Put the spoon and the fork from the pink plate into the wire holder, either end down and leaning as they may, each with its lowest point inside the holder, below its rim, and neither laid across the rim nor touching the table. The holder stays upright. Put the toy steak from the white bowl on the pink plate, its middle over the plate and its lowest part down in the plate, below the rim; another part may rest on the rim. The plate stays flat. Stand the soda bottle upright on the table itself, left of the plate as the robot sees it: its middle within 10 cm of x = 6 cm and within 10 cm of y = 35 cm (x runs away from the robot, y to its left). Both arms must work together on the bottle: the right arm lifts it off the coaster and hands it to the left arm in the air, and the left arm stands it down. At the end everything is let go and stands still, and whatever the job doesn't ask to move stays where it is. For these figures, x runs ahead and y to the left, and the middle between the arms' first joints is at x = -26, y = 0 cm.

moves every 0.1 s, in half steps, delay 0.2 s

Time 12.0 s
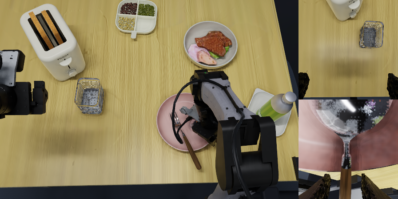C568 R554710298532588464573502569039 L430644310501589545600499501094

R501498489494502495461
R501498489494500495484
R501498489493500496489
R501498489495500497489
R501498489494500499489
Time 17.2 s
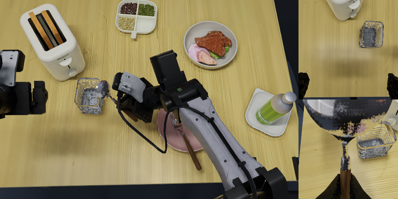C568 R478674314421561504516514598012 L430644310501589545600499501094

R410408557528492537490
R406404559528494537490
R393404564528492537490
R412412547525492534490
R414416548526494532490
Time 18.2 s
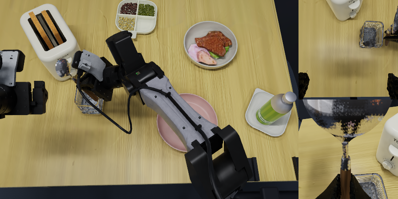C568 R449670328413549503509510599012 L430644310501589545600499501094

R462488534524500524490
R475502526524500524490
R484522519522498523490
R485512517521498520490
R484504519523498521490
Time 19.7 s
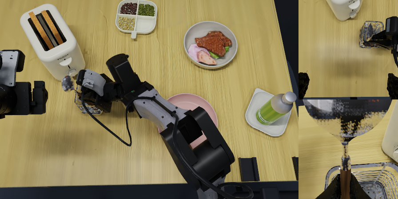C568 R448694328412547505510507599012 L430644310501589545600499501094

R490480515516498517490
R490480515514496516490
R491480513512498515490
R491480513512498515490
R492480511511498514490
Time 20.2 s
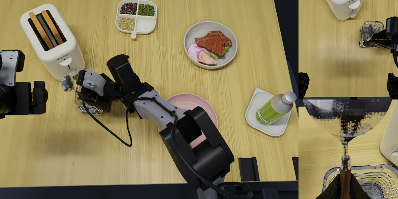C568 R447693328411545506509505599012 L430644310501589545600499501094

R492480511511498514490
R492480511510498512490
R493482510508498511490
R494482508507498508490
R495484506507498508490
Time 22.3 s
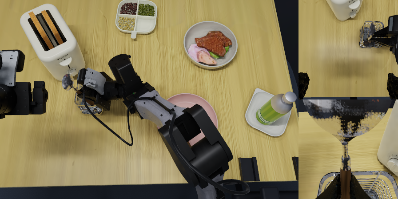C568 R446692330408539506508502600012 L430644310501589545600499501094

hold
hold
R500498500503500499523
R500498500503500499523
R500498500500500500517
hold
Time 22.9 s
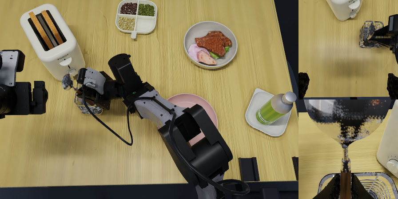C568 R446692330408539506508502600033 L430644310501589545600499501094

hold
hold
R513488498
R524474497
R551448493499502497500
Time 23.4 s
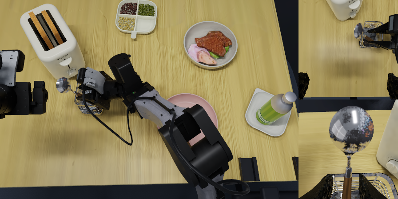C568 R446691330408539506508502600033 L430644310501589545600499501094

R575424485498502495500
R596430471489508486500
R606460456478514473500
R607514441462522460500
R607558436451530447500
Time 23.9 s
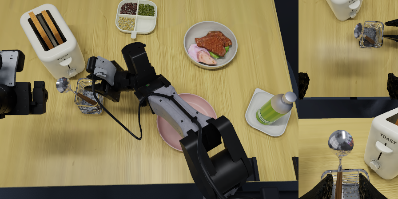C568 R459674332409539513513498599033 L430644310501589545600499501094

R610584436446536440500
R616590437444540435500
R621586437444542435500
R625576437446544436500
R624564438447544437500
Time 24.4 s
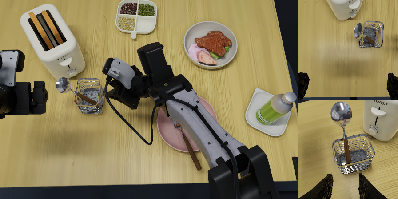C568 R475678325425565516532514594033 L430644310501589545600499501094

R624554438449544437500
R624544440452544437500
R625540437452544437500
R627538433452544437500
R628538431452546437500
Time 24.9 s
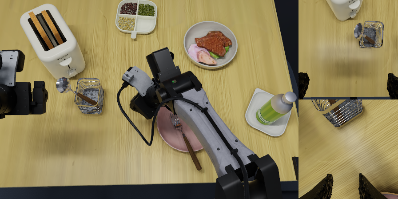C568 R494686318454588511559521578033 L430644310501589545600499501094

R628540427450544436500
R628542427448544435500
R628544427446544434500
R627546424445542433500
R609538428450536440500
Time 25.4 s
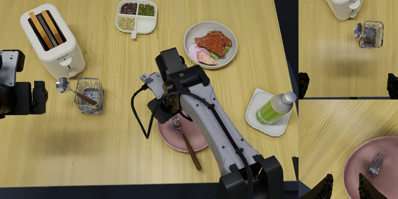C568 R510690313479598502579516559033 L430644310501589545600499501094

R593526434456528450500
R567514445468518463500
R550506452475510471500
R538504457476506476500
R533504458477504479500
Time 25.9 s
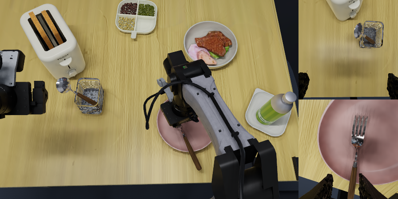C568 R523695308499599487591506541033 L430644310501589545600499501094

R530506459479502480500
R530506459478502482500
R526506464479502484500
R519502467483502489500
R513500475489500492500
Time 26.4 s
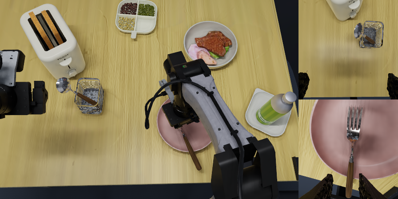C568 R526696306505598482592503539033 L430644310501589545600499501094

R507498483493500496500
R503498490
R500500496
hold
hold
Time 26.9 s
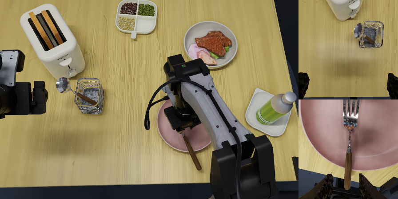C568 R527695303508597477592501539033 L430644310501589545600499501094

hold
R502518496
R504534493502502501500
R506558488502504501500
R505572494505506503500
R503572504510506503500
R499570511513506505500
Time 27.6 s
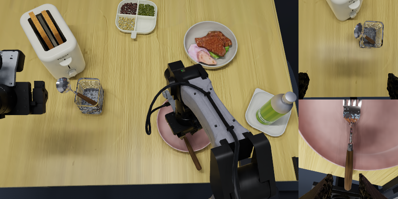C568 R529702298510595472593502538033 L430644310501589545600499501094

R497562514513504505500
R496556516513502505500
R495540518511502506500
R494526520511502506500
R493518517509502505500
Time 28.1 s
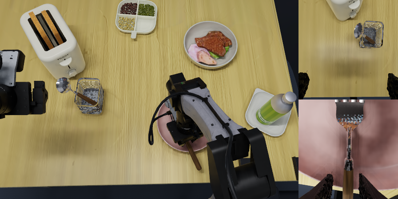C568 R530711296509596473593501536033 L430644310501589545600499501094

R494514512507502504500
R494514511505502503466
R495514509505502503466
R496510507505500503488
R496510507503500504490
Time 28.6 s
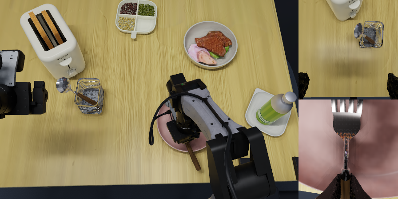C568 R530712298509597476593501536011 L430644310501589545600499501094

R496510507504500502490
R496510507504500502490
R496510507
R496510507
R496510507
R496510507
R496510507
R496510507
R496510507
R496510507
R495492506505498507490
R494474508508496511490
R490438511515490519490
R485402512522482527490
R470384514529476535490
R460384513529472540490
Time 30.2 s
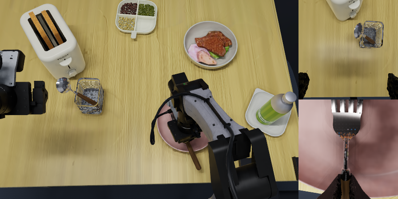C568 R530709299505598480593503537011 L430644310501589545600499501094

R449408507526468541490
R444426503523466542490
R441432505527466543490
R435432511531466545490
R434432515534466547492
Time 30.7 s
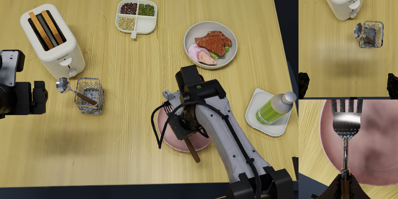C568 R524695301486599495585515551009 L430644310501589545600499501094

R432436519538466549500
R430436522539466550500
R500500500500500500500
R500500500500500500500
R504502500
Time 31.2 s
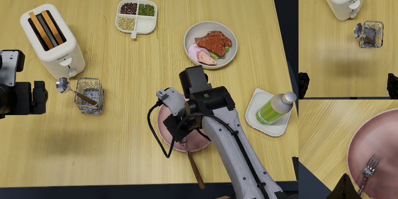C568 R516688302466594504573524564000 L430644310501589545600499501094

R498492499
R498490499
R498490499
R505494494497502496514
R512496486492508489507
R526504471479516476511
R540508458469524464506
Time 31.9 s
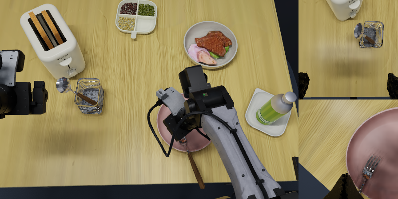C568 R517690302470595502575523562009 L430644310501589545600499501094

R548510451460530455516
R552506448458532451511
R555502447457534448516
R556502444457534448511
R548496451465528455510
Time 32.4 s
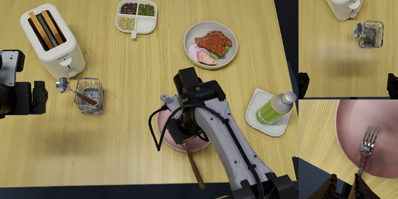C568 R524695295491598482589516542029 L430644310501589545600499501094

R540490458472522463505
R526484471482512475500
R516482481489506483500
R510480489492502489500
R506480492495498493500
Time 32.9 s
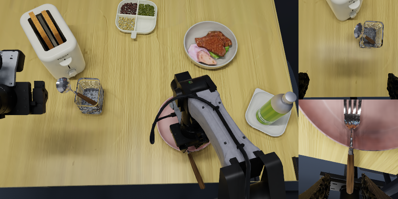C568 R530697289506594467596504528039 L430644310501589545600499501094

R505482491494498495500
R505482491494498495500
R505486491496498495500
R505492491
R504496493
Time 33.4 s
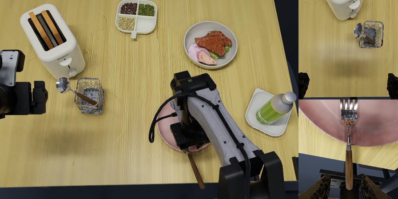C568 R531695288508594466596502527039 L430644310501589545600499501094

R501498498
hold
hold
hold
R502514496502498501500
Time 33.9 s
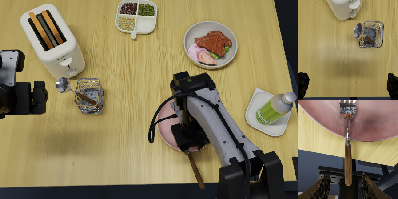C568 R531695287509593465596501528039 L430644310501589545600499501094

R503528490504496502500
R507546481506494501500
R509564478508494502500
R506564488513494505500
R503562499517494507500
R499554506519494507500
R498548508519494507500
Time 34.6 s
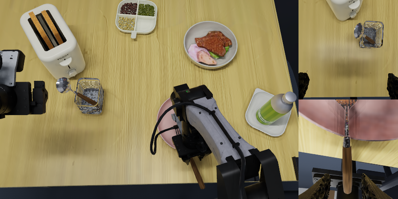C568 R534704280512591461596500529039 L430644310501589545600499501094

R496532512517494507500
R496520516514494507500
R496512516514496507500
R496510512512496506500
R497508510511496506500
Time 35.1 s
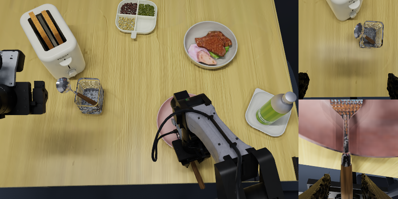C568 R534709280511592463596500529039 L430644310501589545600499501094

R498508508511496506500
R499506506509496505461
R500504504505496503461
R498502504502498501484
R499502502502500501488
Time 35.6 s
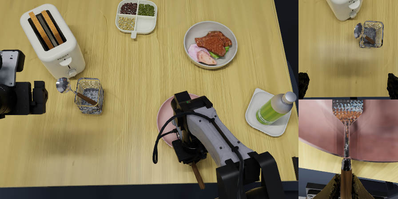C568 R534710281510594468595501531013 L430644310501589545600499501094

R499502502502500501488
R499502502502500501488
hold
hold
hold
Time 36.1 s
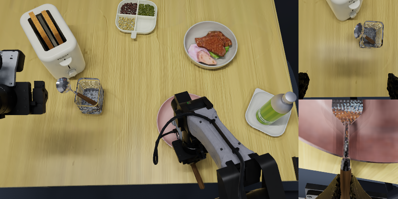C568 R534710281510594468595501531013 L430644310501589545600499501094

hold
R498484504503498504490
R497466505507494508490
R493432510513488518490
R487402511518482525490
R477396510520478531490
R465408502516476535490
R454434494512474538490
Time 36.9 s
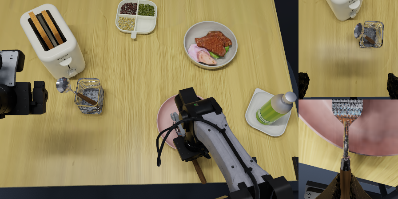C568 R532699286503599485592504540013 L430644310501589545600499501094

R447448497511472540490
R441452505515472541490
R436450514520472544490
R430448522526472545490
R427446532530472547490
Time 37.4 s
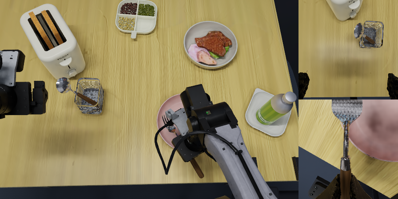C568 R526692286485599494582516555013 L430644310501589545600499501094

R425446535531472548490
R424446537532470551490
R422444538534470552490
R420442537534470552490
R418444536534470552490
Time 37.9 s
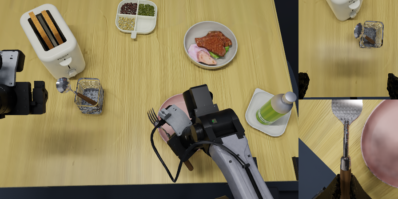C568 R516685290463593505567523571013 L430644310501589545600499501094

R418444536534468552490
R414446539534468552490
R411442542534468552490
R404440547534466552490
R399440551534466552490
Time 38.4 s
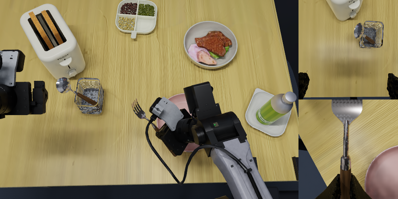C568 R505679297441579514550522584013 L430644310501589545600499501094

R421454540524474540490
R421454543523476539490
R418450545523476539490
R417452547522476536490
R412448551522476536490
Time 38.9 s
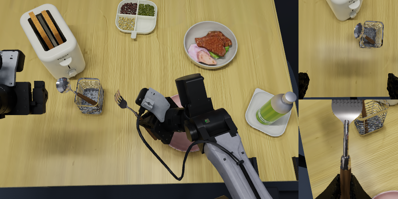C568 R492673304425564516534517593013 L430644310501589545600499501094

R409436558524478537490
R405428566524478540490
R426432552521484533490
R426432552517484532490
R420434553517484529490
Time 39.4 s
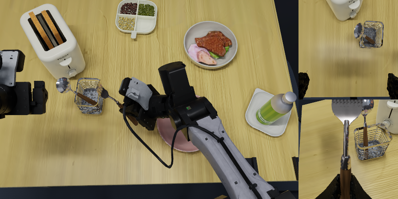C568 R480671313416553513522511597013 L430644310501589545600499501094

R409434563516482531490
R428444548513486527490
R430446547512486524490
R426444552512486524490
R413440563512486524490
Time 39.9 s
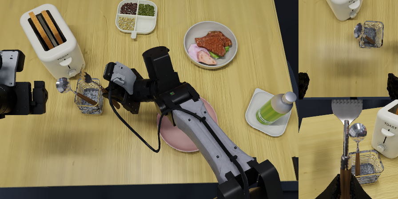C568 R469667321411545512517506598013 L430644310501589545600499501094

R430452547510488521490
R431458545506488519490
R429460549506488519490
R418460559506488519490
R424484551505490516490
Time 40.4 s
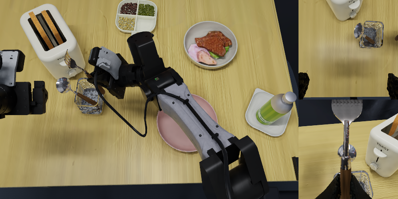C568 R458663332408539511513502599013 L430644310501589545600499501094

R433502542503490515490
R455524526502492513490
R468536517502492513490
R480548508503494511490
R487566500502494510490
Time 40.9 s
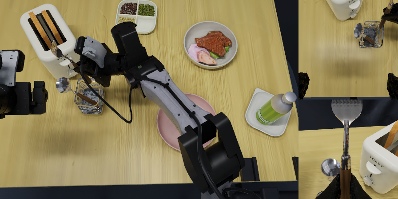C568 R449668339407536510511501599013 L430644310501589545600499501094

R488562498500492509490
R489558499500492509490
R491544500502492510490
R493540496503492511490
R493538496502492510490
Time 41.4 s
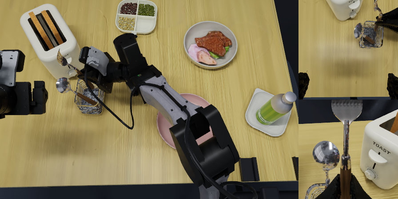C568 R449680339407536510511501599013 L430644310501589545600499501094

R491534495502492510490
R490524497502492510490
R490518497502492510490
R490518497500492509490
R490520497498492508490
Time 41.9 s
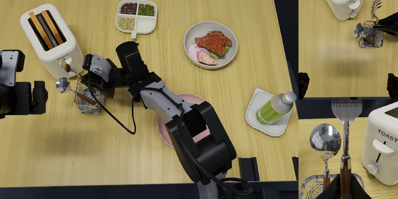C568 R450685338407535510511500599013 L430644310501589545600499501094

R491526495498492508490
R494528495496492507490
R494524495496492507490
R493514496498492508490
R490508497498492508490
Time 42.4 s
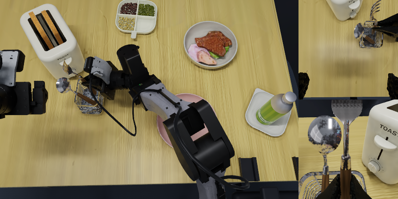C568 R450689338407535510510499599013 L430644310501589545600499501094

R492508498498492508490
R493508496496492507490
R493508496496494507490
R495506497497494505490
R496500500
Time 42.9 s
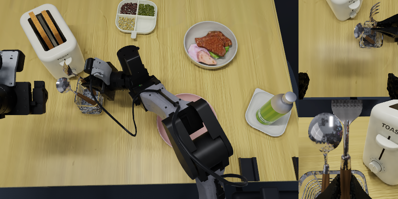C568 R449690337406533508509500600013 L430644310501589545600499501094

R497496501
R498496504
R500496504
R500496504
R500496504
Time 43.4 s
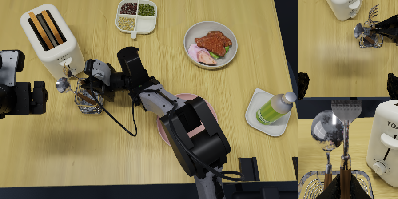C568 R449690337405532506506501600013 L430644310501589545600499501094

R500498504
R500498504
R498498504
R498496504
R498496504
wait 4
R501514498
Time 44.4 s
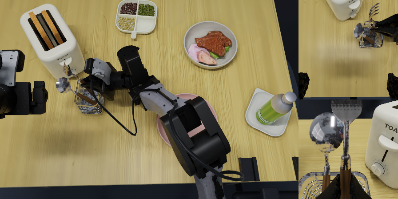C568 R449690337405531506507500600013 L430644310501589545600499501094

R500524500
R500524500
R501516498
R501506498502502501522
R501506498500502500522
R501508498500502500517
R502510496
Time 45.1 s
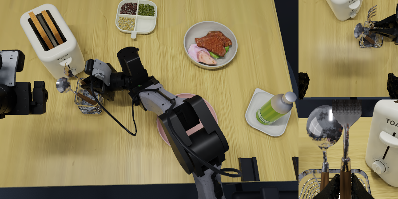C568 R449691338405531506507500600033 L430644310501589545600499501094

R502510496
R503512495
R514500494
R528484494
R556454496
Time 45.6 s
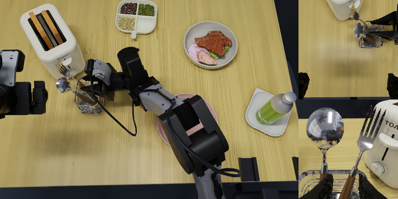C568 R449691338405530507507500600033 L430644310501589545600499501094

R586426495497504496500
R616416502494510490507
R630414507492512485507
R642446513485520477512
R649480521476526467509
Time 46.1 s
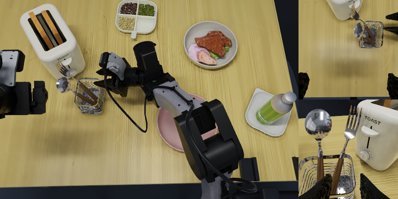C568 R465684343407534515517502599039 L430644310501589545600499501094

R652496529472532463512
R654496533474536459508
R657498532475536458510
R659500533473536457506
R659508533470538457507
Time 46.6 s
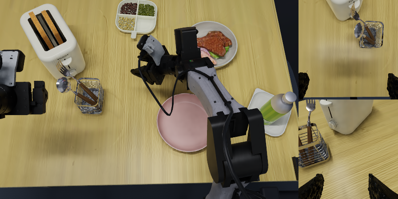C568 R496685354422555530542511590058 L430644310501589545600499501094

R660524531466538457505
R659544524461540457506
R660546522460540456500
R662540523460540456500
R661532525461540457500
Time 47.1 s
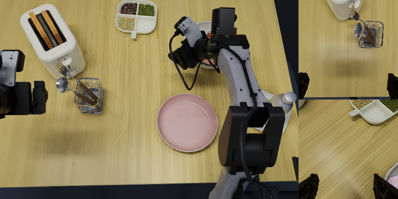C568 R528687367449576540569509572068 L430644310501589545600499501094

R661532520460540459500
R657534514459542461500
R627530498462536469500
R597526483464530474500
R552518464469518486500
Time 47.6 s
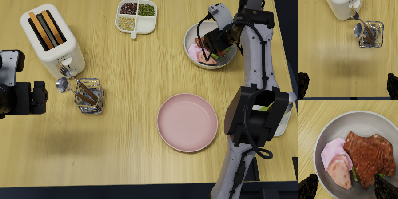C568 R559692382480589540587497550068 L430644310501589545600499501094

R522508457474510493500
R507502456479504496500
R504498466485502499500
R503496472488502498500
R501496476489502499500
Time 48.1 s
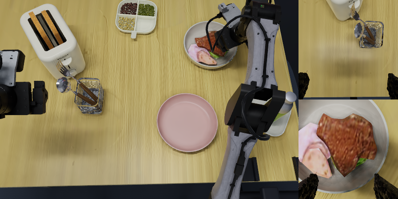C568 R566695380488594533590496544068 L430644310501589545600499501094

R502498479489502499500
R500504482491502500500
R500504487493500501500
R500504491
R500502496
